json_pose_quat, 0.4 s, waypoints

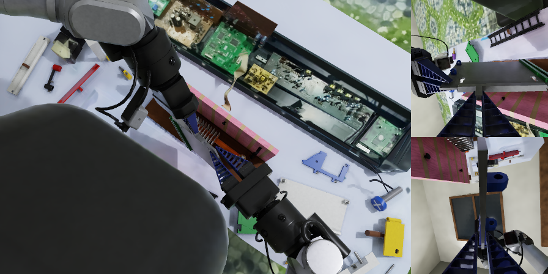R 240 -36 257, 28 93 -22, -95 31 9, 15. L 258 33 254, -30 -58 -76, 19 75 -64, 10. Camera 145 -71 989, 15 10 -98, 54 -84 0
{"right": {"position": [0.240, -0.036, 0.257], "rotation": [0.483, -0.434, 0.650, 0.395], "gripper": 0.015}, "left": {"position": [0.258, 0.033, 0.254], "rotation": [0.111, -0.139, -0.928, 0.328], "gripper": 0.010}}

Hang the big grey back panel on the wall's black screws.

{"right": {"position": [0.236, -0.049, 0.261], "rotation": [0.483, -0.436, 0.650, 0.394], "gripper": 0.016}, "left": {"position": [0.257, 0.032, 0.255], "rotation": [0.114, -0.137, -0.927, 0.330], "gripper": 0.000}}
